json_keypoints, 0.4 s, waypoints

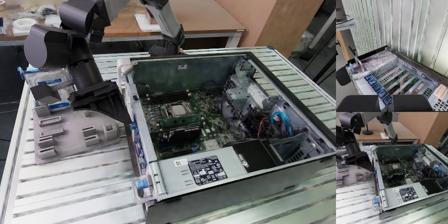R 525 34 161, 47 63 -62, -56 -34 -76, 0. Camera 799 167 512, -68 -12 -72, -29 95 12
{"arm": {"points": [469.5, -41.2, 236.1, 531.0, 37.5, 168.8, 519.9, 30.7, 153.7]}}

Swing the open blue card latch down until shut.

{"arm": {"points": [467.7, -39.3, 228.9, 530.3, 39.2, 162.5, 519.4, 32.4, 147.1]}}
